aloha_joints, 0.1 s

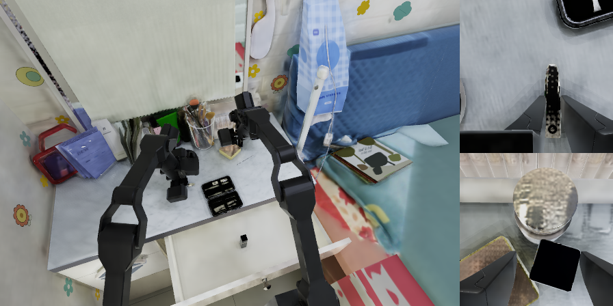R joints 1 142 126 -45 0 0, 597 -220 48, 49 1 -87, 2 -100 0, 46. L joints -20 145 130 -68 13 78, 471 19 15, 2 -25 -97, -99 15 -6, 9. Camera 7 -15 747, 60 -16 -79, -26 -97 0
[-0.348, 2.535, 2.266, -1.193, 0.231, 1.369, 0.10, 0.020, 2.476, 2.195, -0.779, 0.002, -0.007, 0.53]

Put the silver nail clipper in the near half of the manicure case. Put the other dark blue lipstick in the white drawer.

[-0.348, 2.535, 2.263, -1.194, 0.231, 1.369, 0.00, 0.020, 2.471, 2.178, -0.758, 0.003, -0.008, 0.01]
